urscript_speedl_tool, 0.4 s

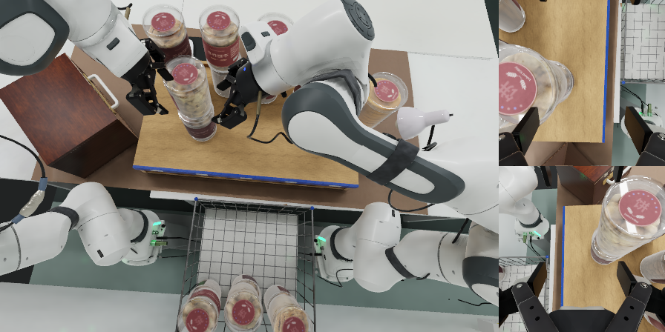R -56 520 296, -63 77 4, 10 3 99, 87. L -171 510 309, 29 96 -3, -5 -1 -100, 87. Camera 970, 4 96 27, 100 -4 0

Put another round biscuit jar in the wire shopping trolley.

speedl(in_tool([0.024, 0.102, 0.028, 0.00, 0.05, 0.00]), a=5) # right
rq_move(0) # right
speedl(in_tool([-0.036, -0.102, -0.003, 0.01, -0.03, -0.01]), a=5) # left
rq_move(0) # left
